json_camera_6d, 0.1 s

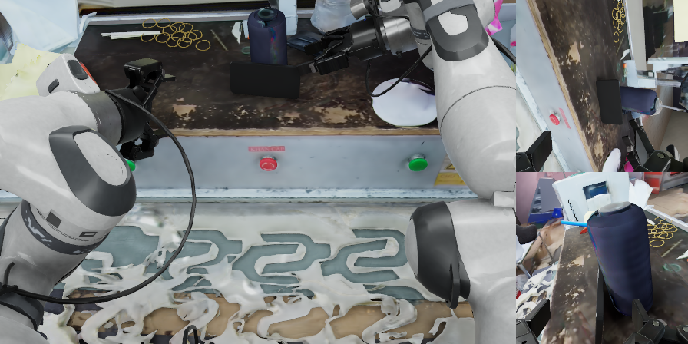R 89 -229 957, -88 19 43, 24 -62 75, 88. L -149 -110 767, 37 -26 89, 16 -93 -33, 88. Camera 1031, -8 -61 -79
{"right": {"position": [0.089, -0.229, 0.957], "rotation": [-0.411, -0.762, -0.500, 0.236, -0.619, 0.749], "gripper": 0.088}, "left": {"position": [-0.149, -0.110, 0.767], "rotation": [-0.917, -0.265, 0.298, 0.160, -0.929, -0.334], "gripper": 0.088}}

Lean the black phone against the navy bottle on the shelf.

{"right": {"position": [0.101, -0.233, 0.912], "rotation": [-0.426, -0.767, -0.480, 0.238, -0.607, 0.758], "gripper": 0.088}, "left": {"position": [-0.149, -0.110, 0.767], "rotation": [-0.916, -0.267, 0.299, 0.162, -0.929, -0.334], "gripper": 0.088}}
